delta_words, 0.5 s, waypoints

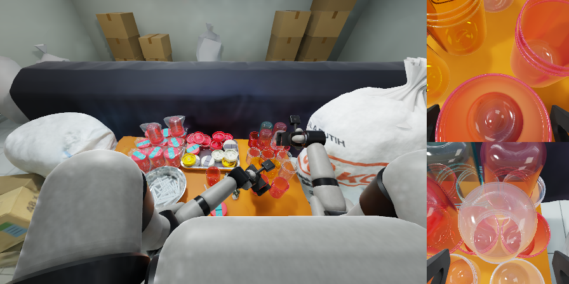R 372 523 553, 4 68 73, 100 0 -5, 85. L 226 631 370, 62 74 27, 40 0 -92, 88. Base. Camera 721, -1 70 72, 100 1 0

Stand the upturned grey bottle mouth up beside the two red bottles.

R right 6 down 27 away 36 tipaway 0 close 1 L left 6 up 10 near 1 tipaway 1 tipright 1 open 2 B500500500
